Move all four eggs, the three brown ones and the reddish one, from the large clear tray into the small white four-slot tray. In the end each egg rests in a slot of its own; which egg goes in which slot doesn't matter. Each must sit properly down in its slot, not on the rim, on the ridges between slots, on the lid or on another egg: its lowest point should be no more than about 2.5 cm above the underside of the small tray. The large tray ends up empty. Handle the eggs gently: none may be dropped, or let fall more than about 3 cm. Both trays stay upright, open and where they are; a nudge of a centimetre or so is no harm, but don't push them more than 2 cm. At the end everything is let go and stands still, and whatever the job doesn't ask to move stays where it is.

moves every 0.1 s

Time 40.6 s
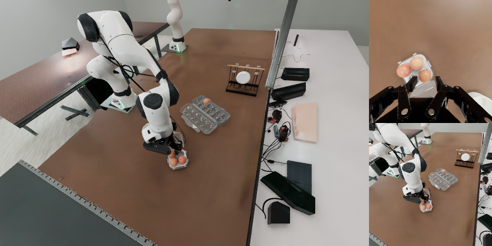C549 R463676349500600500404500530054e408546436

R501500496
R501499496
R501499498
hold
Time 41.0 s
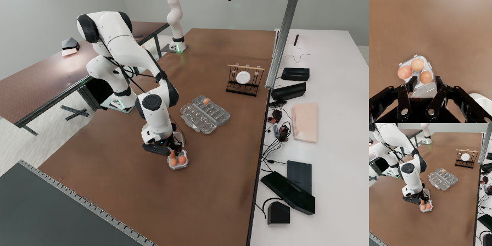C549 R464676347501600500405501530053e408546435

hold
R500500502
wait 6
R499493501
R499487501
R499469502
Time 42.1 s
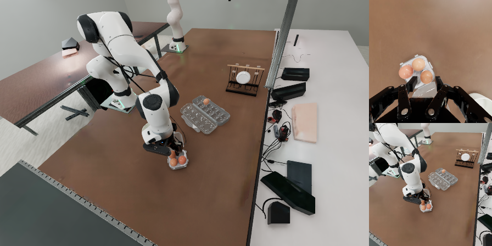C549 R464676347501600500404501529053e407546435

R498454502
R501434511500502501500
R502420519499503502500
R512425539499507502509
